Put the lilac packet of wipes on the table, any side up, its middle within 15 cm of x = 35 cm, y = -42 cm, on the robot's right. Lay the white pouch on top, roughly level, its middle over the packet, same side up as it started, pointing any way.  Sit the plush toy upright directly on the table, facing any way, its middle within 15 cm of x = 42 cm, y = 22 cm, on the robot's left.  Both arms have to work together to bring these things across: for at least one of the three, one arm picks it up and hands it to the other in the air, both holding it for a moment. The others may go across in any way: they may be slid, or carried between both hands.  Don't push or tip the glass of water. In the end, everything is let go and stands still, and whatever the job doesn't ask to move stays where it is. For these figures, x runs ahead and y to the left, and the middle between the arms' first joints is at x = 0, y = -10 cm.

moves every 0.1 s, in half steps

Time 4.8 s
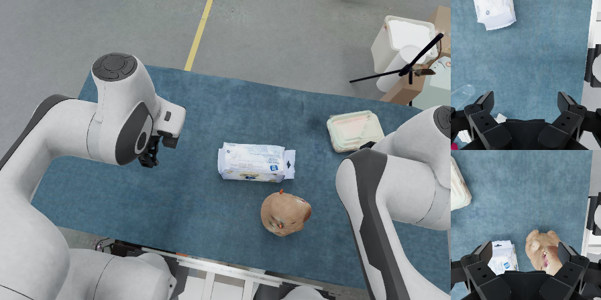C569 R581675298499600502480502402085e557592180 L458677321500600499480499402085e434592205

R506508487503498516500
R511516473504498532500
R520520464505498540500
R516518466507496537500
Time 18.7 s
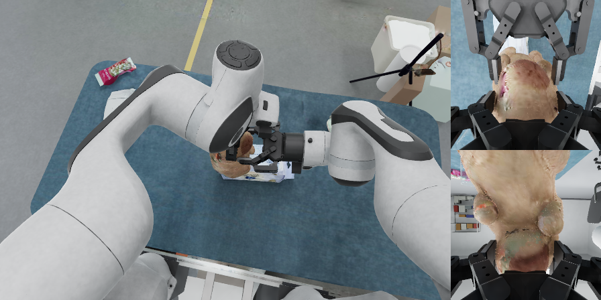C569 R509676323402517510490500400077e569585227 L506673324500600500490500400079e443585224

R502504500500500498512 L502508500
R506514499 L502504502
R504514497
R502506500
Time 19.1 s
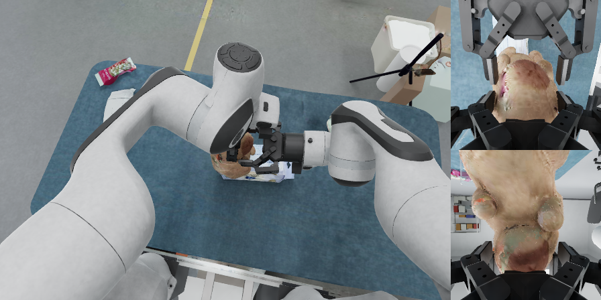C569 R509676322402518510490500401085e569585227 L507674324500600500490500401079e443585225

R502504500
hold
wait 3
R526496497 L471498506
R552492494 L441500513
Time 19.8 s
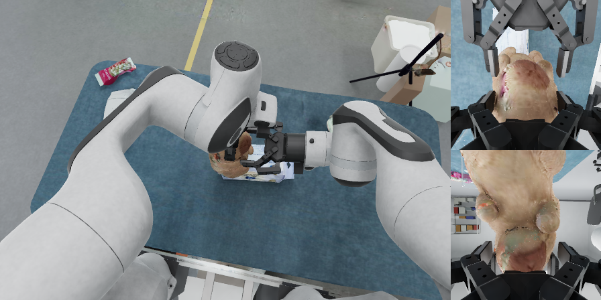C569 R510677322402519510490500401085e569585227 L505674324500600500490500400079e443585224

R552488494 L441500513
R530490496499498496474 L447504510
R510496498500498488474 L447504510500500502490
R514494501499498484477 L426504516
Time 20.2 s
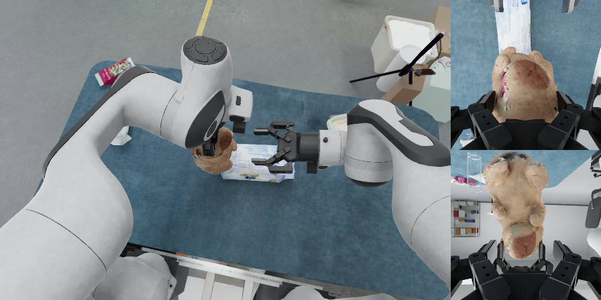C569 R519676322403523509491501400069e571585224 L491674327499600500491500400079e441586221

R512492498498500490486 L449502512
R502498500499498486495 L457502508
R494506503500498480500 L449502510500502502490
R493500505499498474500 L424504516
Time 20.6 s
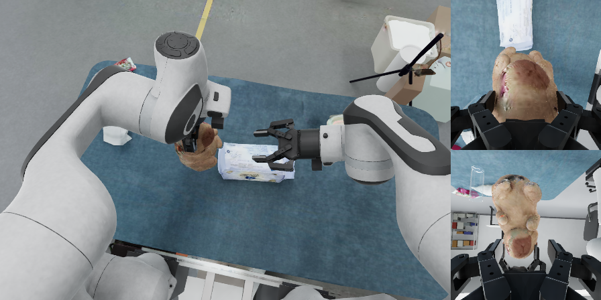C569 R520676322407535508492502400059e572584220 L479674330499600500491500400079e440586219

R496496503499500484500 L449502512
R496500501499498482500 L457506508502500502490
R496504503498498478500 L449508510
R493498505499498472500 L430510515
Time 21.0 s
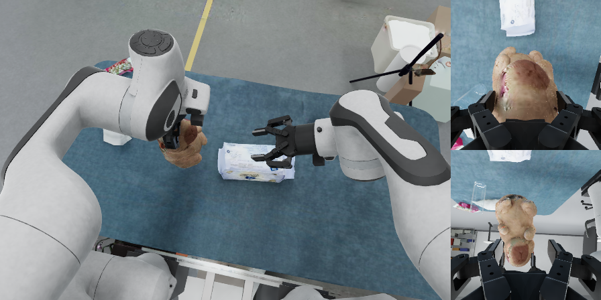C569 R519676323413549507494502400059e572584216 L467675332498600500491500400079e439587218

R493496505498498470500 L436526516500502500490
R494502503498498466500 L448540514501502504490
R496500503498498476500 L467536510
R496500503498498478500 L479544508
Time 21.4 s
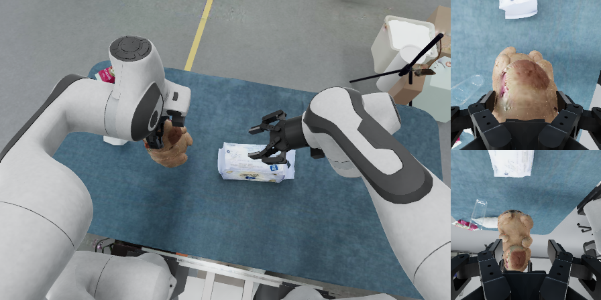C569 R518677324425566504496502400059e571584213 L458681334496600500491500400079e439586220

R501504504499498474500 L487554507
R495500505499498474500 L489560504
R491496504500498476500 L491560506
R500502502500498476500 L497554505502500502490
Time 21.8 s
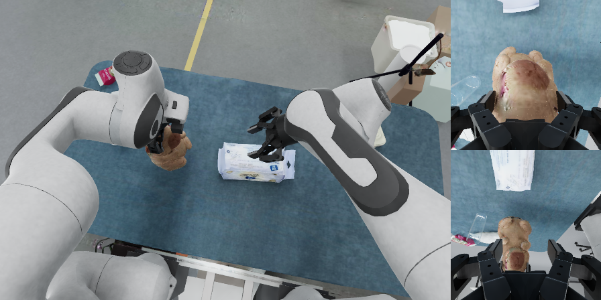C569 R517677324438578503499503400059e569584212 L456693335496600500490500400079e440585225

R497500505499500474500 L496562503
R496498503499500486500 L496540503
R499500504499500482500 L499524504
R501502504498498478500 L498524502
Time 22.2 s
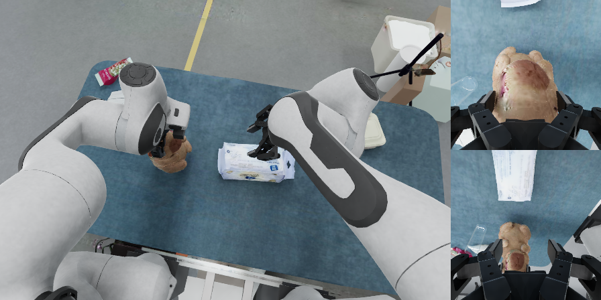C569 R517678325450587502500502400059e568584212 L455700335496600501491500400079e440585229

R493500503499498474500 L498536500
R494498503499500486500 L498526502
R503502504499500484500 L499514504
R501502506498498480500 L500512502
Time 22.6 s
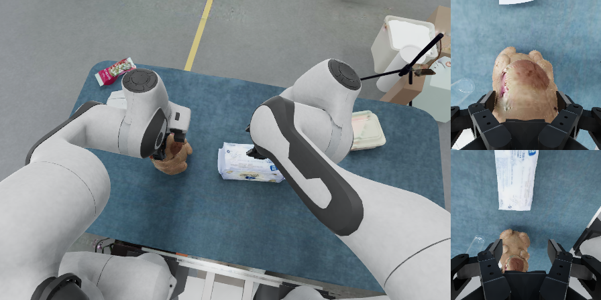C569 R517678325462593501502502400059e566584213 L455705335496600501491500400079e441584232

R493500505498498478500 L500518500
R494498503499500484500 L500516502
R501500504500500476500 L500512500
R499500504498498466500 L500512500
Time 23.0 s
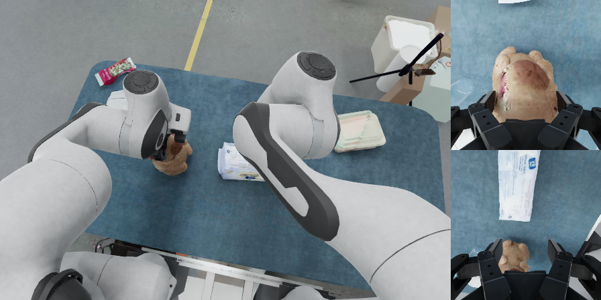C569 R516678326479598500504501400059e563584216 L455706335496600501491500400079e441584233

R489498508498498458500 L500510500
R494500511499498460500 L500510500
R499498506500498476500 L500510502
R500498502499500494500 L500510502
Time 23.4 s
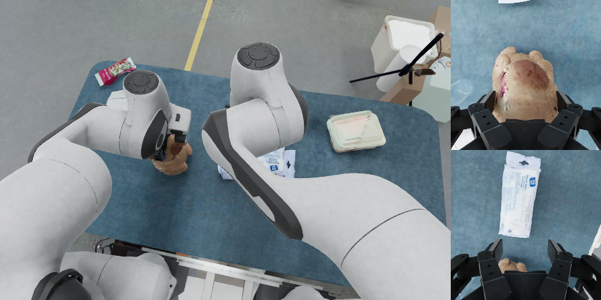C569 R514678327501600499506499400059e560584221 L455706335496600501491500400079e441584233

R504498501 L500508500
L500508500
L500508500
L500508500
L500508500
L500508500
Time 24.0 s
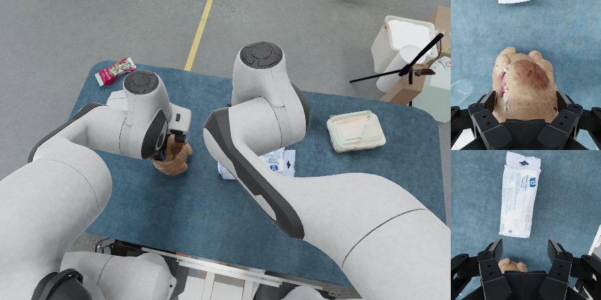C569 R515678327500600499506499400059e560584221 L455706335496600501491500400079e441584233

L500508500500500502514
L500508500500500502507
L498508500500500502507
L498508502
